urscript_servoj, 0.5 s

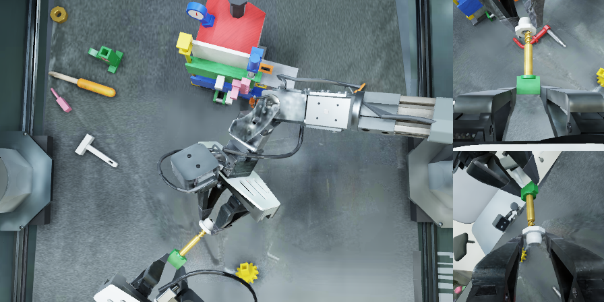R joints -13 18 9 70 64 -74, -69 31 190, -77 43 -47, 64 59 -49, 23. L joints -37 14 -1 34 87 -82, -135 90 194, 53 -23 -82, -69 -67 -26, 25. Camera 2 -2 719, 8 1 -100, -1 -100 -1
servoj([-0.2198, 0.3151, 0.1490, 1.2219, 1.1153, -1.2892]) # right
rq_move(156) # right
servoj([-0.6490, 0.2459, -0.0148, 0.5999, 1.5203, -1.4280]) # left
rq_move(149) # left

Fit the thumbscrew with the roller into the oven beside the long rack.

servoj([-0.2255, 0.3031, 0.1603, 1.2218, 1.1203, -1.2895]) # right
rq_move(255) # right
servoj([-0.6431, 0.2475, -0.0169, 0.6037, 1.5186, -1.4316]) # left
rq_move(255) # left
